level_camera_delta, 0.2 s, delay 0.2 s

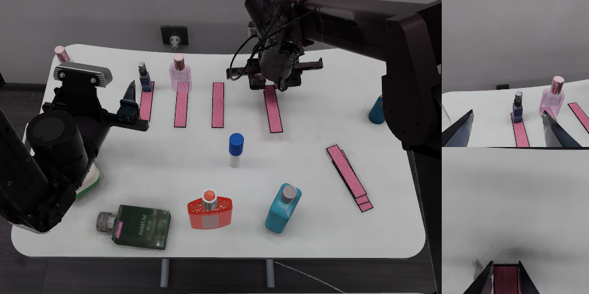R 100 650 468, -2 97 23, 100 0 9, 23. L -178 555 402, 20 17 96, 98 -1 -21, 65. Camera 691, 1 89 45, 100 -1 0

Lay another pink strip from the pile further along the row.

R480502523501509501494 L500500500500500500501
